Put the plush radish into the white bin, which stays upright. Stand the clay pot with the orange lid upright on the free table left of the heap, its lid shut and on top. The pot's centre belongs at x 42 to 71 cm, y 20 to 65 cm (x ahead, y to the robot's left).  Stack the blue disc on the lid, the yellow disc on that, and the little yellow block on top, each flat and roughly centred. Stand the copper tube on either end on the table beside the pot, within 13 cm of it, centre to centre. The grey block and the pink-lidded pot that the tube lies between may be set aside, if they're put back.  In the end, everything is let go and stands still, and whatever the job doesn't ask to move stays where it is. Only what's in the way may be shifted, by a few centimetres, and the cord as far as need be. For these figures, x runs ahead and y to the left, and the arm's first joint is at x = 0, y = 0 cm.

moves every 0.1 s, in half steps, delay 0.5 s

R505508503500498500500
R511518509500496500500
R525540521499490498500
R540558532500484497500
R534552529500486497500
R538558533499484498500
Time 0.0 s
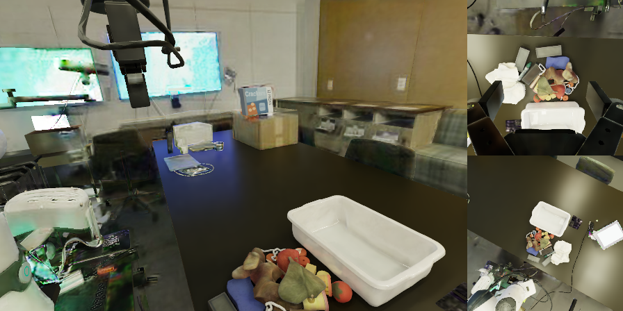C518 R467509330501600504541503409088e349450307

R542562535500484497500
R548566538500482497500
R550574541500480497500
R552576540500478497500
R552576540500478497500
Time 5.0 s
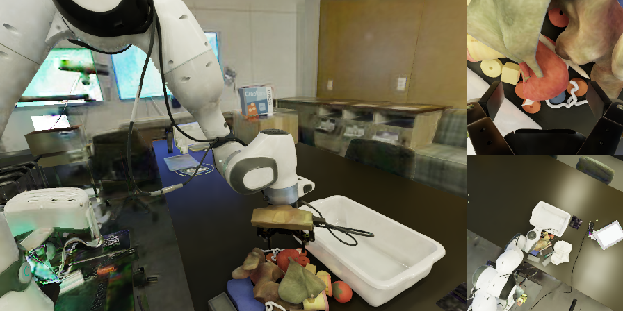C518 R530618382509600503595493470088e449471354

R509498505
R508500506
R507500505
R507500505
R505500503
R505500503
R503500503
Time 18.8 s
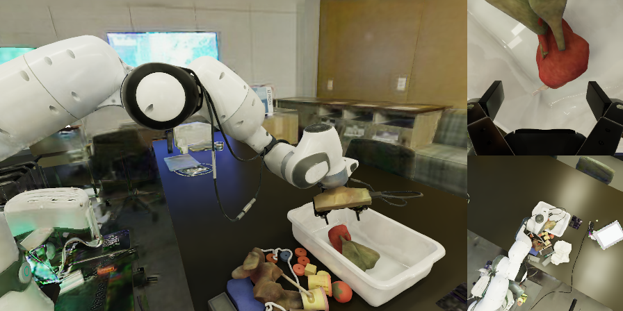C518 R580613408531594515592474472088e463503357

R438500432517548527500
R442500434517548527500
R443498435517550527500
R444496437519550529500
R447494437519550529500
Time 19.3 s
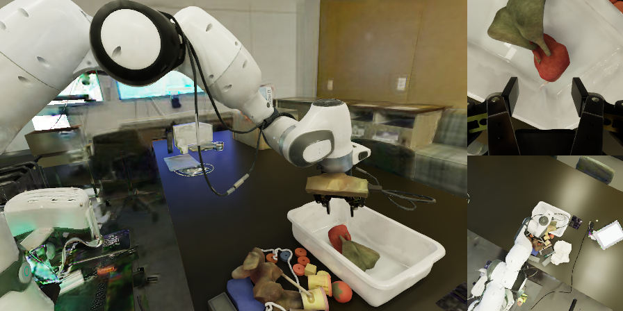C518 R572601397520596518584492447061e460486350

R447494437519550529500
R447494437517550527500
R449494439517550527500
R447494440517550527500
R448492442517550527500
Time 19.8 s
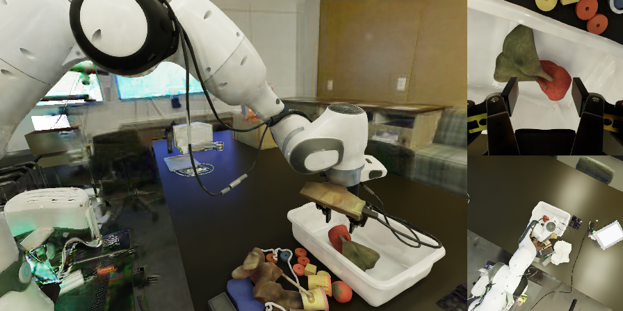C518 R567604386511597524567511426061e461483344

R448492442519550529500
R450492440519550529500
R450492440517550527500
R450494440517550527500
R448494442517550527500
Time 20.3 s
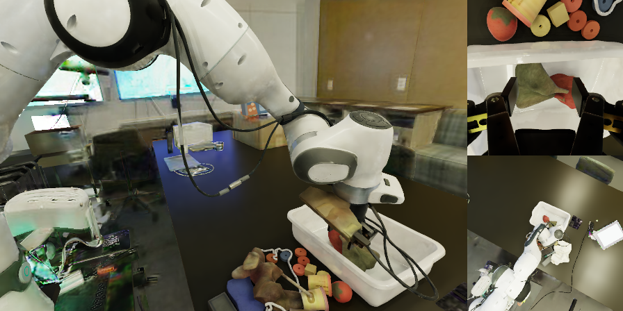C518 R563605375504595532542527413061e461481337

R458504449517548527500
R466516456516546526500
R475536474514540522500
R484552490511534517500
R487558500509526514500
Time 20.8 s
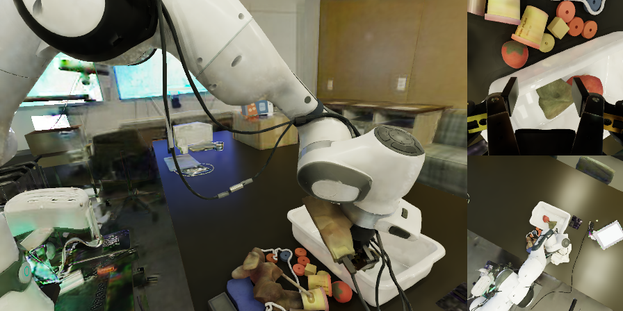C518 R559607365500591541515540410061e462479331

R494554508505520509500
R503546510502516506500
R509536508501516504500
R509530505500514503500
R510526502498514501500
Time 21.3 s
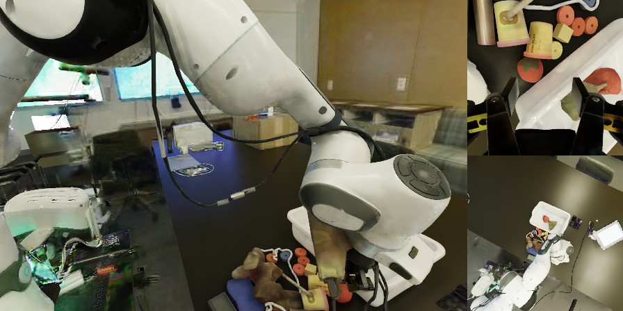C518 R555613359498587549490549413061e463482326

R508522501500512500500
R504522502500512500500
R498520501498510501500
R497520500497510500500
R499516498497510500500
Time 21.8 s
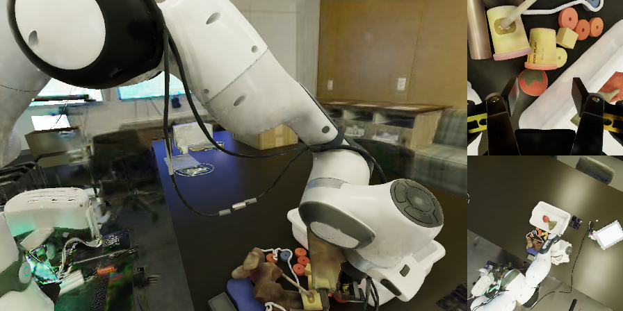C518 R555619361497586551485550415061e465487326

R500510497497510500500
R499508496497510500500
R500506494497510500500
R500504494497510500500
R500506494497510500500
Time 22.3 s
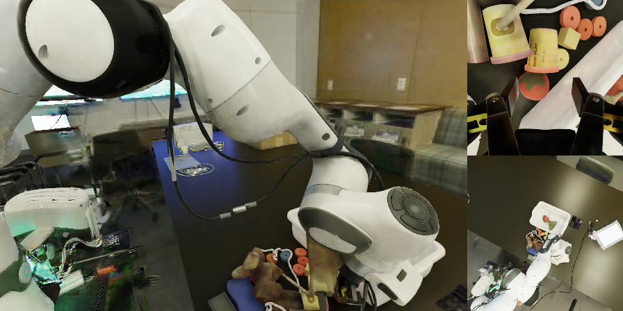C518 R555622362497586551485550415061e466489326

R500506494497510500500
R500506494497510500500
R500506494497510500500
R499506496497510500500
R496504495498508501500
R493504495
R492502494
R492502494
R492500494
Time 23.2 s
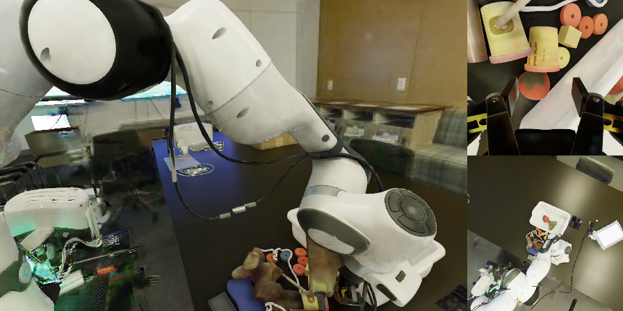C518 R555622362499586551484550415061e466489326

R496506495
R500510500
R500518506
R501526510
R502532514
R504536517
R505536519
R507534518
R507526512
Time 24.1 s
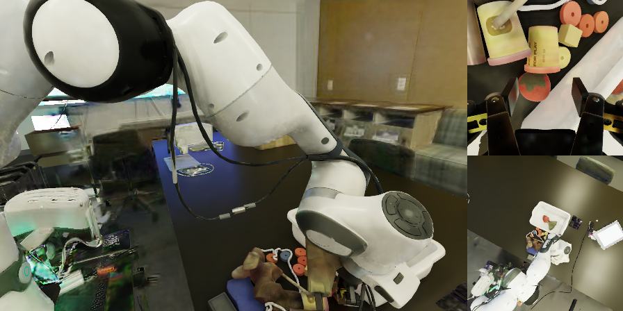C518 R555624363499586551482550416061e467490327

R508522509
R506518508
R506518508
R506516508
R504518507
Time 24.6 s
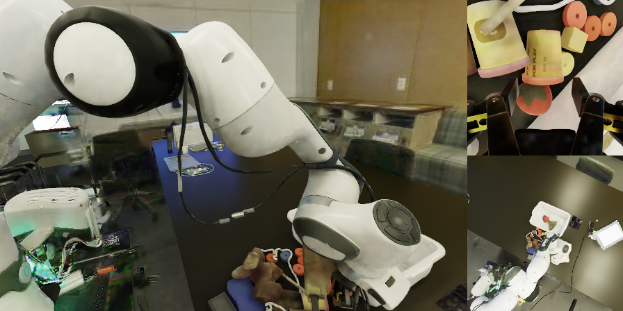C518 R555630366499586551482550415061e468494328

R501516507
R501512504
R503508503
R503504500
hold
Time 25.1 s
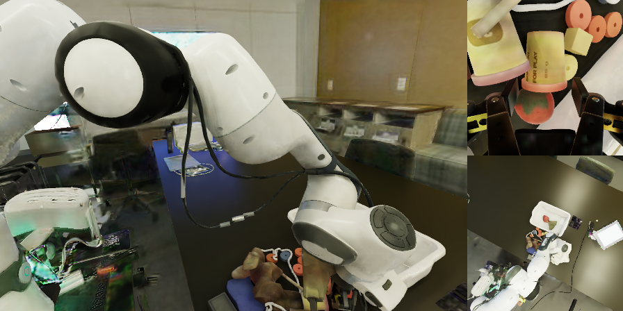C518 R554633367498586551482550415061e469497329

hold
R503500500499502498460
R503500500499502498460
R502500499500502500460
R500502500500500500460
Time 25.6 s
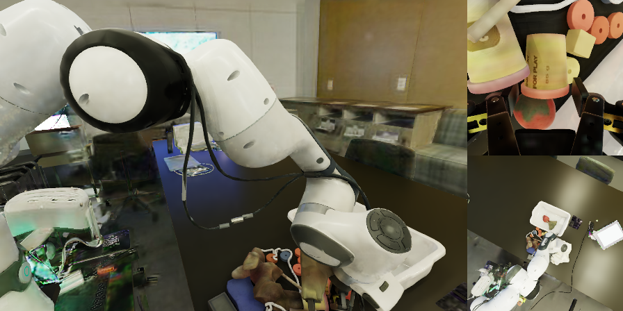C518 R554635368499586551482550415061e469498329

R500502500500500500460
R499502498500500500460
hold
hold
hold
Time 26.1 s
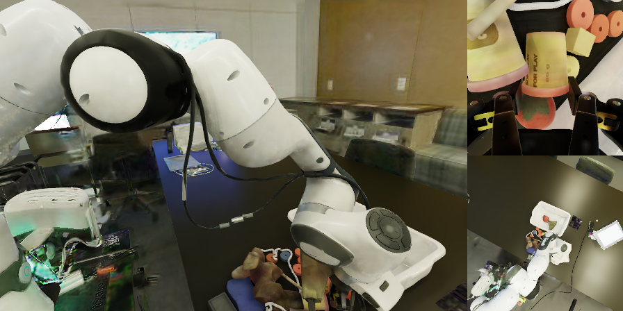C518 R555635368499586551481550415050e469498329

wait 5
R495494497
R491488495
R485468492
R483448489
R472414485
R463384481
R448362481
R432352484502496499490
R420368502505490496490
R413388518508482491490
R404422541514472483490
